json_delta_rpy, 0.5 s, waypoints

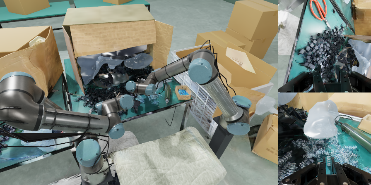R 489 -46 30, 39 -58 -71, -83 -56 -1, 17. L 339 235 170, 75 0 -66, 64 26 72, 43. Camera -512 412 1005, 70 -27 -66, -36 -93 0

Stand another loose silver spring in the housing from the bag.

{"right": {"position": {"x": -0.7, "y": -1.9, "z": -8.0}, "rotation": {"roll": -0.1, "pitch": 0.1, "yaw": 0.0}}, "left": {"position": {"x": -0.6, "y": 0.8, "z": 0.3}, "rotation": {"roll": 0.1, "pitch": 0.1, "yaw": -0.1}}}
